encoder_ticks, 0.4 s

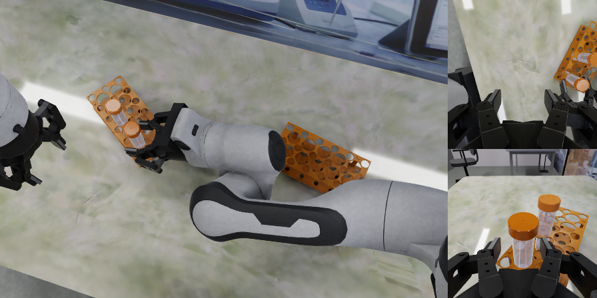R joints 143 -84 -119 -126 -55 180 -93, 436 232 92, -1 90 -44, 100 1 0, 53. L joints 18 -45 -4 -162 -3 117 -110, 292 292 275, 0 0 -100, 99 -16 0, 58. Camera 172 -50 872, 36 12 -93, 31 -95 0
3675,1091,696,609,1425,4097,985,53,2254,1532,1999,199,2009,3380,801,58

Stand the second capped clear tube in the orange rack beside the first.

3626,1128,728,562,1430,4082,1006,64,2254,1532,1999,199,2009,3380,801,58
